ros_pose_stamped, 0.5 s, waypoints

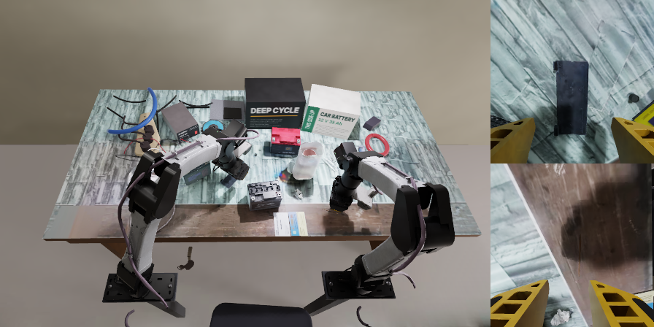R 259 -300 62, -1 0 -100, -95 32 1, 34. L 389 58 66, 23 -16 -96, -60 -80 -1, 67. Camera -162 43 931, 55 -3 -83, -2 -100 3
right_pose: {position: {x: 0.2593, y: -0.2997, z: 0.0617}, orientation: {x: 0.585, y: -0.811, z: -0.003, w: 0.003}}
right_gripper: {position: 0.0343}
left_pose: {position: {x: 0.3893, y: 0.0585, z: 0.0663}, orientation: {x: 0.939, y: -0.312, z: 0.137, w: 0.039}}
left_gripper: {position: 0.0672}

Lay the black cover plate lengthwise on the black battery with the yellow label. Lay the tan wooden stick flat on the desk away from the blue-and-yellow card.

right_pose: {position: {x: 0.2457, y: -0.2960, z: 0.0224}, orientation: {x: 0.580, y: -0.815, z: -0.005, w: 0.004}}
right_gripper: {position: 0.0340}
left_pose: {position: {x: 0.3917, y: 0.0596, z: 0.0206}, orientation: {x: 0.936, y: -0.322, z: 0.133, w: 0.044}}
left_gripper: {position: 0.0659}
